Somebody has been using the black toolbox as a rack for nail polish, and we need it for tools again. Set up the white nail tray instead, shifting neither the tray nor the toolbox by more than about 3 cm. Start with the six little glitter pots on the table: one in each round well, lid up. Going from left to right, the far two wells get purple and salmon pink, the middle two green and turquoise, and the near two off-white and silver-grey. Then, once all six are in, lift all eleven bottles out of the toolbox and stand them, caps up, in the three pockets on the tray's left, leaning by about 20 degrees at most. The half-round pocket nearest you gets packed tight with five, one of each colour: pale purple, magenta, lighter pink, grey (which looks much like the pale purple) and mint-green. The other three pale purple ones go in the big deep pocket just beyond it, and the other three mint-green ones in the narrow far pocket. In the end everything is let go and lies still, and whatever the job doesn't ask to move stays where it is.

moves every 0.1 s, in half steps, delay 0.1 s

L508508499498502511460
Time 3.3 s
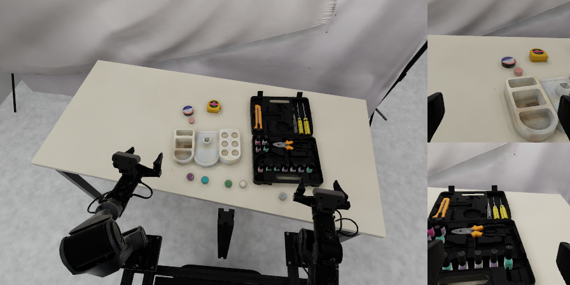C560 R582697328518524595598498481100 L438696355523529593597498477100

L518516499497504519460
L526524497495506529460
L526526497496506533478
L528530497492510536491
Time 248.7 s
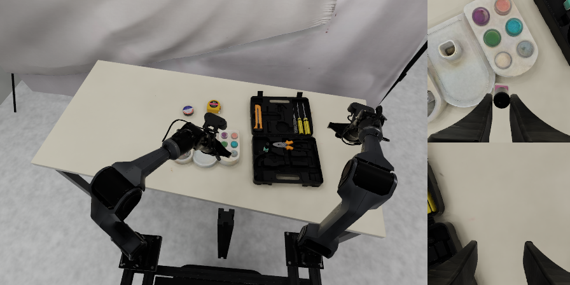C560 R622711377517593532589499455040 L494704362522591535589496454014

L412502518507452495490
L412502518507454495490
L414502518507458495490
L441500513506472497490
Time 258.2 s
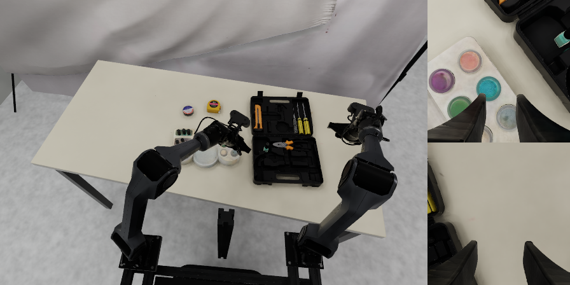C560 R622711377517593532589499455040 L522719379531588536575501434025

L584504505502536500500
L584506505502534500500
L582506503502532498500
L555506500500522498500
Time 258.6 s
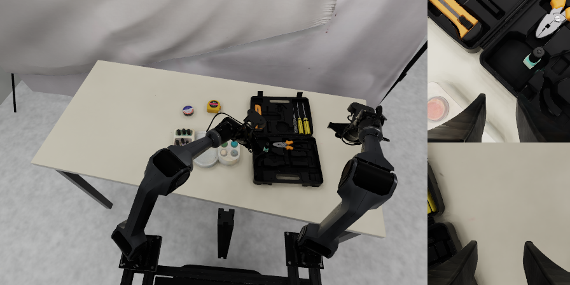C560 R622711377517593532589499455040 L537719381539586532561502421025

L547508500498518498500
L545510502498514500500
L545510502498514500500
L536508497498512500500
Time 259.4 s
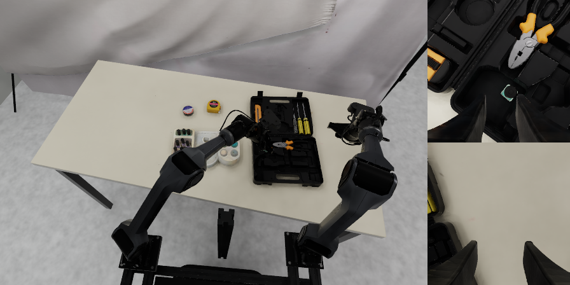C560 R622711377517593532589499455040 L548723382544586527550502413025

L516514497498506498500
L516512499
L516512497498506500500
L509510496
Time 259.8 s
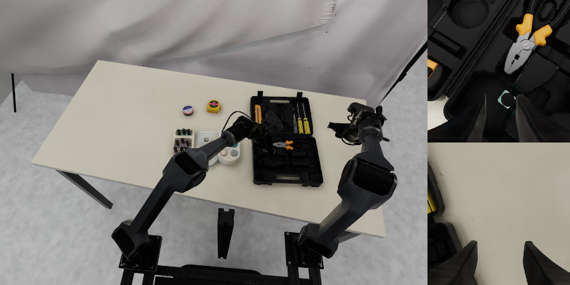C560 R622711377517593532589499455040 L551725383545585526548502412025

L505506495
L501502496
hold
hold
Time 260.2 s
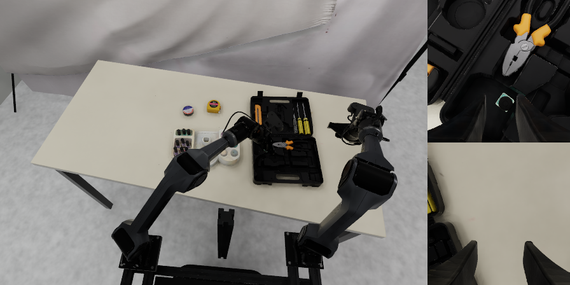C560 R622711377517593532589499455040 L551726382545586526547502412025

hold
hold
hold
hold
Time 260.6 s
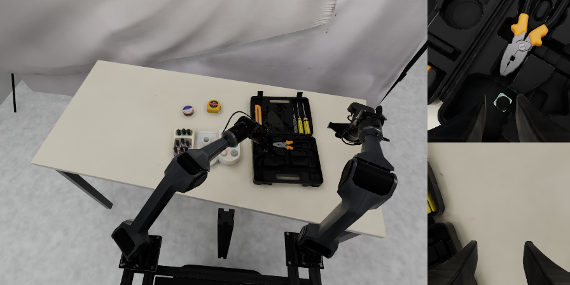C560 R622711377517593532589499455040 L552726382545586524546501411025

hold
L500508500
L502512498
L502516498498500500500
L500520500
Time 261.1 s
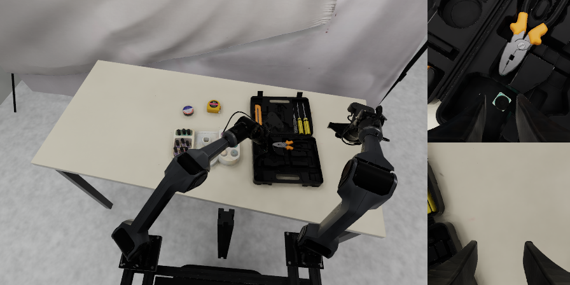C560 R622711377517593532589499455040 L552726382545586524546500411025

L500524500498500502500
L498522502
L501512504
L501504504
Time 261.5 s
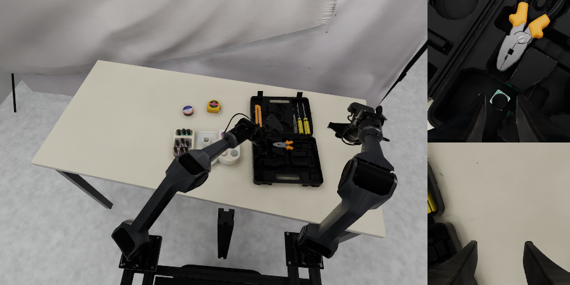C560 R622711377517593532589499455040 L551730381544587522546499411025

L501500506
L501498506
L501498506
L501498504
L501498504502500500494
L501498504500500500494
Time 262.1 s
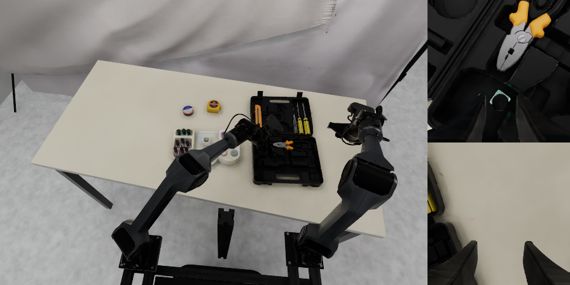C560 R622711377517593532589499455040 L552730381544587523546500411023

hold
hold
L496502499
L496502499
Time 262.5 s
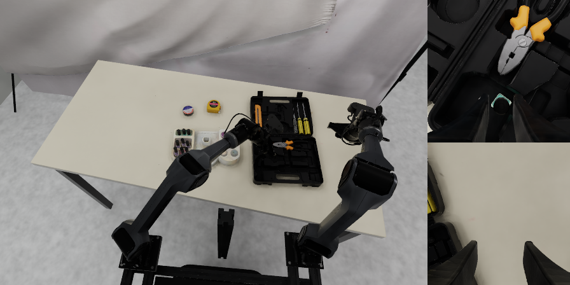C560 R622711377517593532589499455040 L552730382545587523546500411020

L498502498500500500487
L500502498500500500487
L500502500500500500493
L500500500500500500493
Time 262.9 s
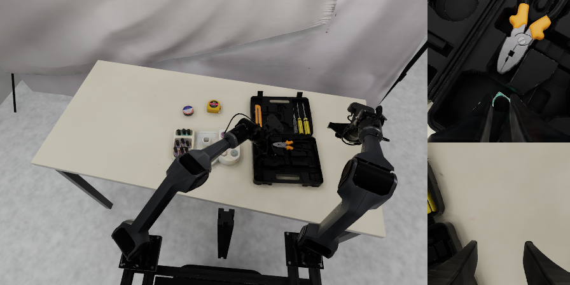C560 R622711377517593532589499455040 L552730381544587523546500411014

L500500500500500500493
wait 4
L498492498
L498484498502500498490
L498460498503500495490
L498436498507500493490
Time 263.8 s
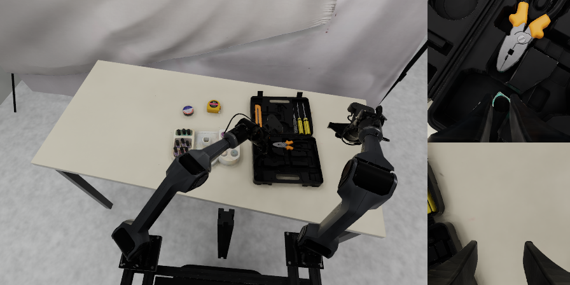C560 R622711377517593532589499455040 L551730381544587522546500411014

L500404500507498493490
L500384502507498495490
L486374501506496497490
L471368499504496499490
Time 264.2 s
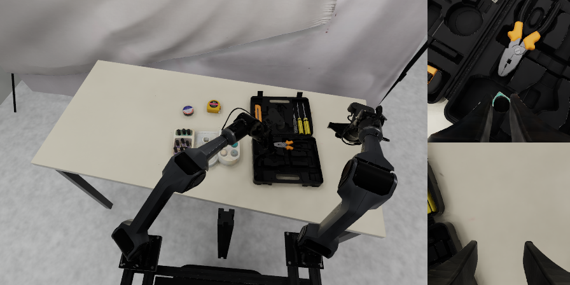C560 R622711377517593532589499455040 L551715381546585525546501411014

L452388495
L440410493504496499490
L424446494504494499490
L417476493
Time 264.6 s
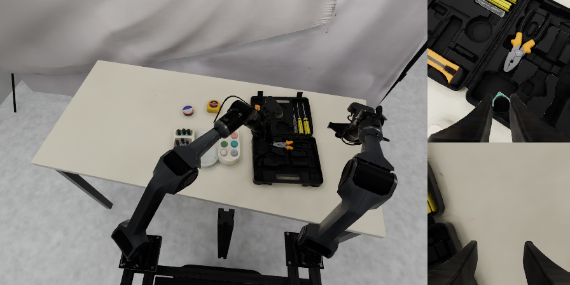C560 R622711377517593532589499455040 L542700379545585527548503412014

L417492493506496499490
L419496490506498497490
L421496490508498497490
L421494492508498497490
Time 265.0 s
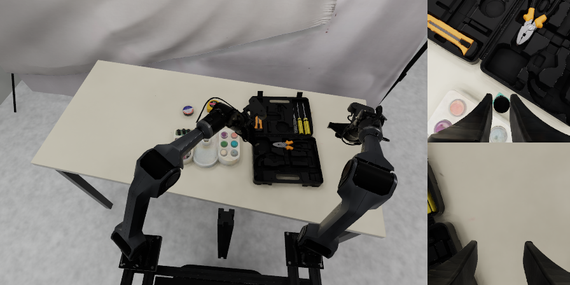C560 R622711377517593532589499455040 L528701377543585528548504413014

L419496492508496497490
L419496492506496497490
L419498492506496497490
L419498492506498497490
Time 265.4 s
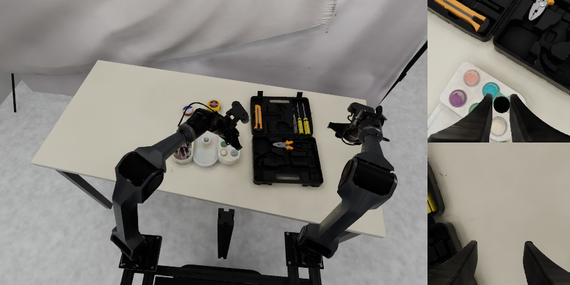C560 R622711377517593532589499455040 L513702375543585531550506413014

L419498490506498497490
L419498490506496497490
L419498490506496497490
L419500490508496497490
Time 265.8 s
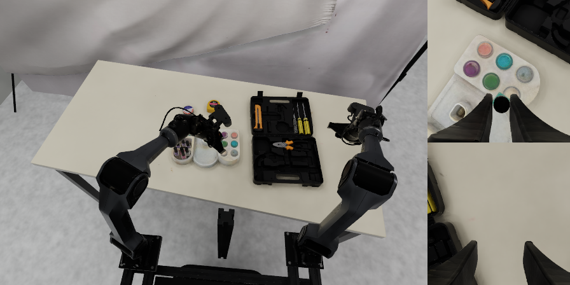C560 R622711377517593532589499455040 L499703373543584533551508414014

L419500490508498497490
L419500490506498497490
L419500490506498497490
L419502490506496499490
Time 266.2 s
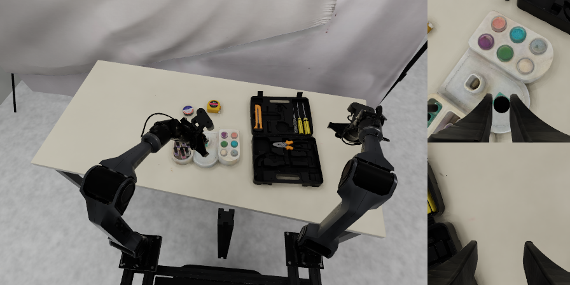C560 R622711377517593532589499455040 L485704371543583535552509415014

L419504488
L421504490
L448500493
L455504490
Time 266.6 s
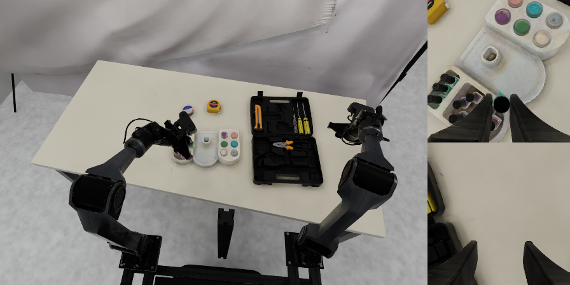C560 R622711377517593532589499455040 L471705370542582538553512416014

L459506487500500498490
L459508485
L470504489
L480508491
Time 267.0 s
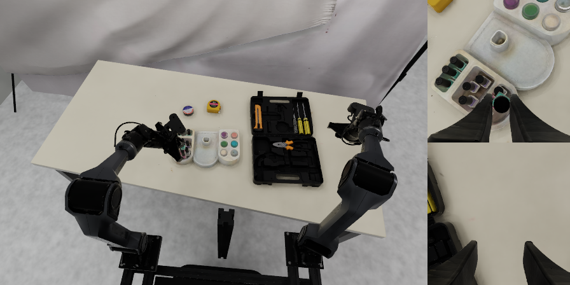C560 R622711377517593532589499455040 L464706369541582539554513417014

L486512492
L490514492499500496490
L491514494
L491514496
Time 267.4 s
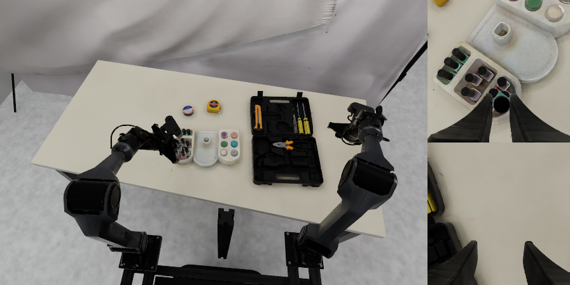C560 R622711377517593532589499455040 L462708368542582539553513416014

L491514496
L491516496
L493516497
L496512499
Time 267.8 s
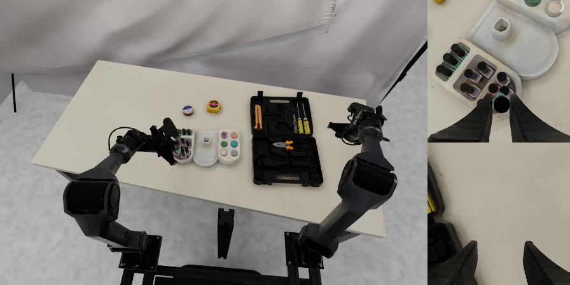C560 R622711377517593532589499455040 L461709368543581539553513416014

L500508500
L500506500
L502506498
L502506498
L502504498
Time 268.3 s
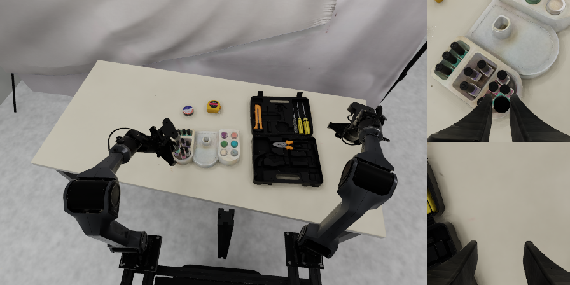C560 R622711377517593532589499455040 L460710368543581539553512416014

hold
hold
hold
L494510503498498500490
L491518506496496501490
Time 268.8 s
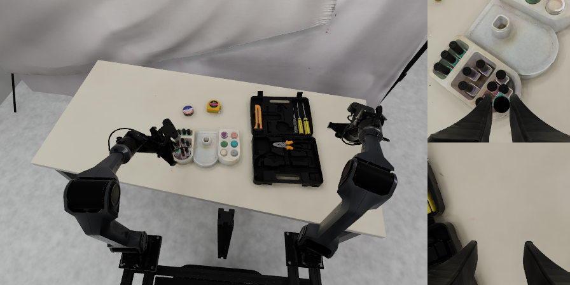C560 R622711377517593532589499455040 L460711368543582539554511416014

L493532507492496499490
L497536507490498500490
L499534506490500500490
L499524508494502501490
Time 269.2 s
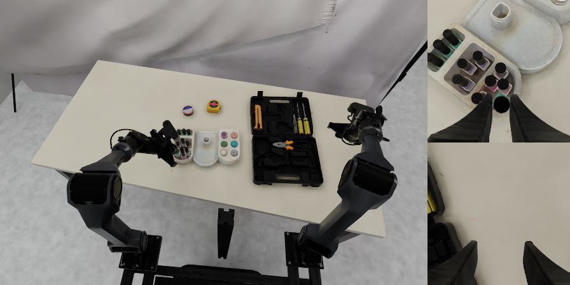C560 R622711377517593532589499455040 L460717367543584534555505417014

L500516512496502501490
L500512512
L500510512498500500490
L500506512
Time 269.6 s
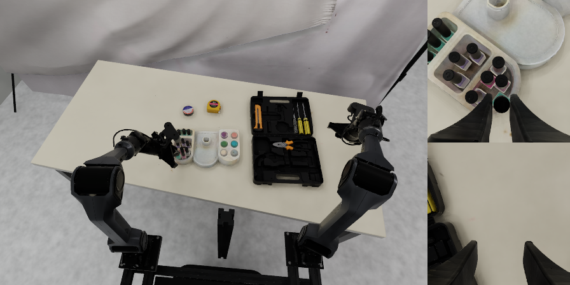C560 R622711377517593532589499455040 L460721368542585531555503416014

L502506512498500500490
L502506512
L502502510
L501498508
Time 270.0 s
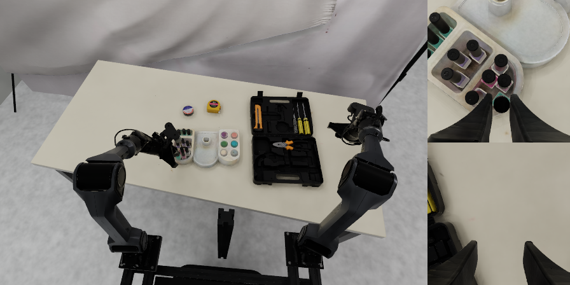C560 R622711377517593532589499455040 L459723368542586529555501417014

L501494508
L501492508
L501492508
L501492508
L501494508
L501496504
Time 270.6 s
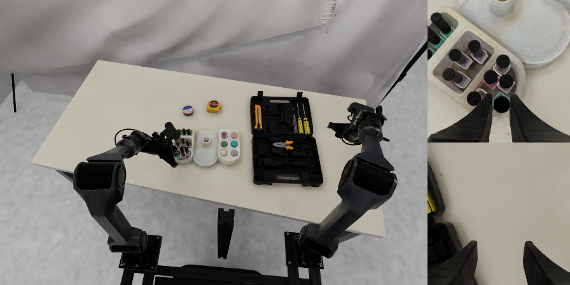C560 R622711377517593532589499455040 L459723369542586530555502417014

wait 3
L502502502
L502506502498502500490
L503506506
L505506505
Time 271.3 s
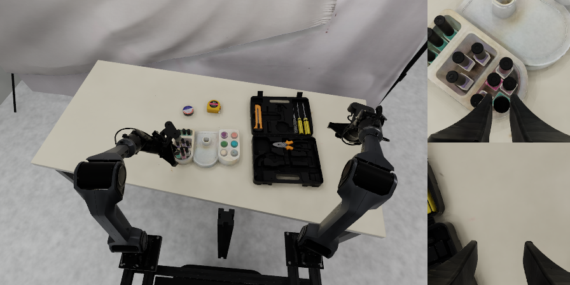C560 R622711377517593532589499455040 L459723370542586530555502417014

L505504503
L504504501
L504508501
L506512499496502501490
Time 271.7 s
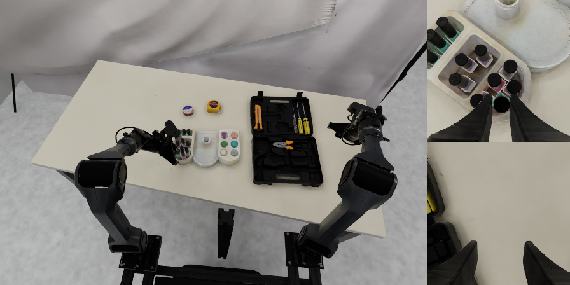C560 R622711377517593532589499455040 L459723371542586530556502417014

L504516499
L504518499494502501490
L502512500
L504506499
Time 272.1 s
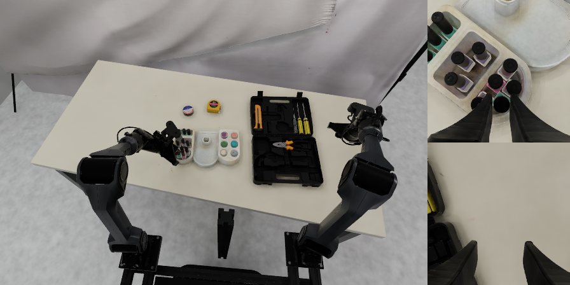C560 R622711377517593532589499455040 L459726372542586528555500417014

L504502497
L503502495
L503502495
L503502495
L503502495
L504502497
L504502497
hold
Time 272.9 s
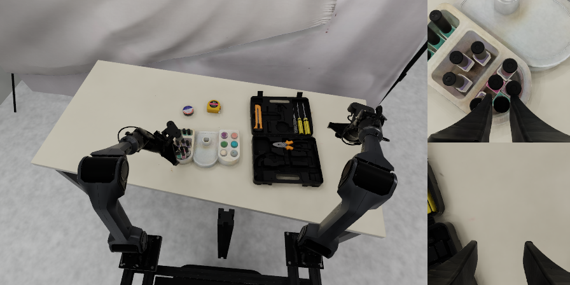C560 R622711377517593532589499455040 L460726371541587527555500416014

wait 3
L500500500500500500514
hold
L500496500
L500494500502500500490
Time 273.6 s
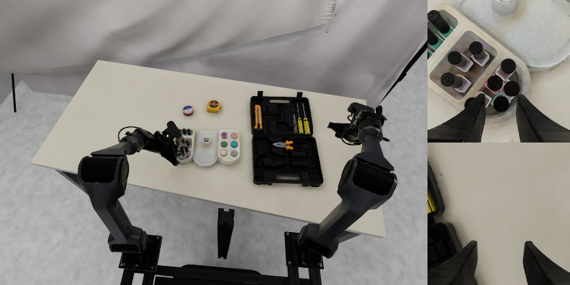C560 R622711377517593532589499455040 L460726371542587527555500416026

L498486500504500499490
L498478500508500499495
L496462499506498499500
L491448498504494499500
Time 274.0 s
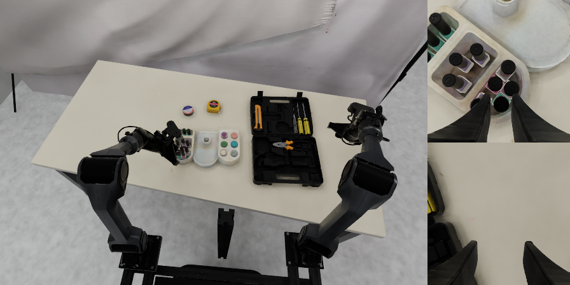C560 R622711377517593532589499455040 L460723372542586529554502416017

L472444491500488500523
L451442489500482502523
L435446488498476502512
L430454486498472502500
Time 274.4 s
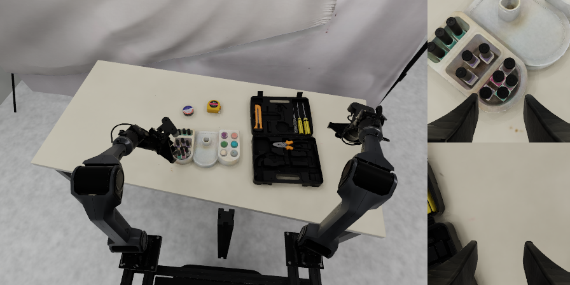C560 R622711377517593532589499455040 L455715370539586531560501420039

L449470489498480500500
L455478488500482500500
L457482486498484500500
L457484486498484500500
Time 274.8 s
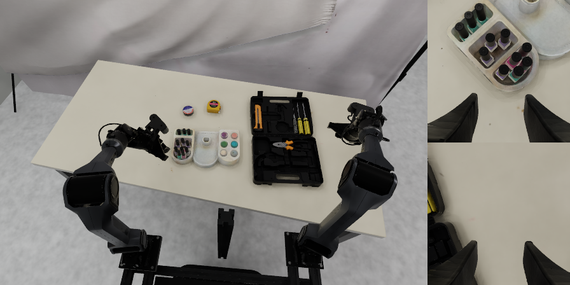C560 R622711377517593532589499455040 L447711369536587534569501427039

L463488486498486500500
L469496487500490500500
L474502489500492500500
L478504490500492500500
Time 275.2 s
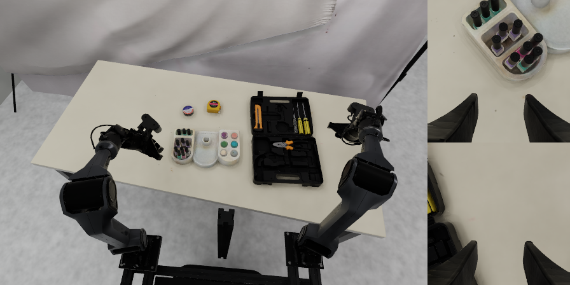C560 R622711377517593532589499455040 L442710367533587535573500432039

L480504491500494500500
L480504491500494502500
L478504492502494502500
L482502493502494502500
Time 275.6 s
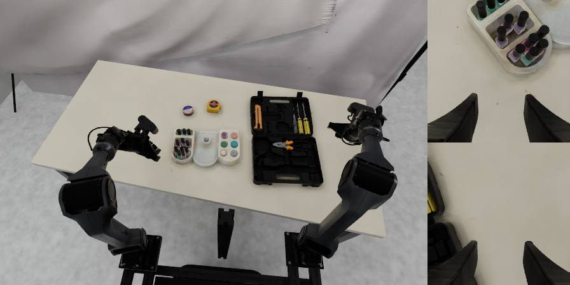C560 R622711377517593532589499455040 L440711366533588535575499434039

L487500494
L491498498
L494498499
L494498499
L496498499
L496498499
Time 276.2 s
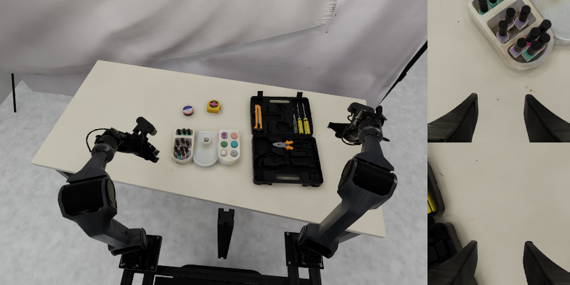C560 R622711377517593532589499455040 L439711365532588535575499434039

L496498501
hold
hold
hold
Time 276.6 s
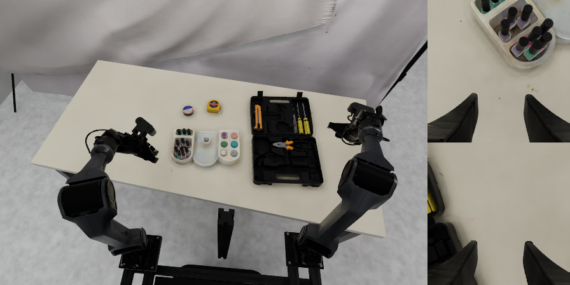C560 R622711377517593532589499455040 L438711365532588536576500435039

hold
hold
hold
hold
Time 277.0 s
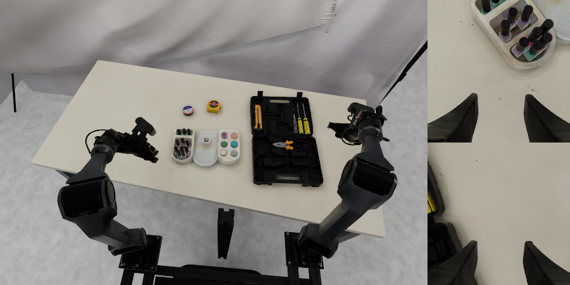C560 R622711377517593532589499455040 L438711365532588536576500435039

hold
hold
hold
hold
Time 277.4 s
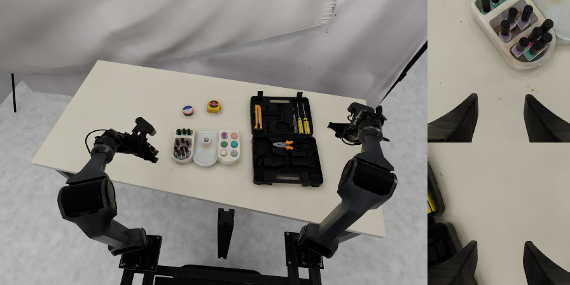C560 R622711377517593532589499455040 L438711365532588536576500435039

hold
hold
hold
hold
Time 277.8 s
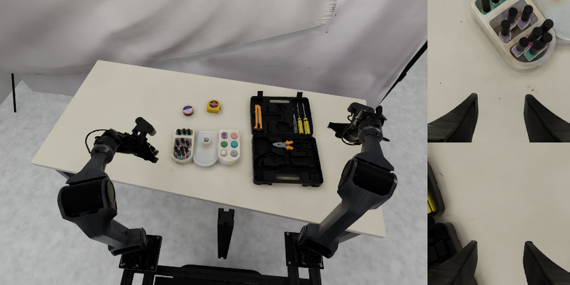C560 R622711377517593532589499455040 L438711365532588536576500435039

done
